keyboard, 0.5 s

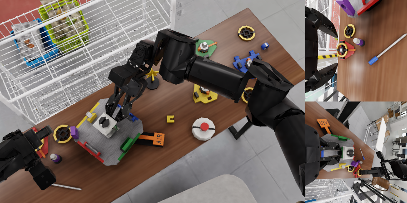R -125 946 304, -44 69 -58, -80 -1 60, 16. L -392 999 244, -25 92 31, -80 -1 -60, 98. Camera 1089, 0 93 36, 100 0 0

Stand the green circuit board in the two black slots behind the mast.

R> f8 x16 L> x1
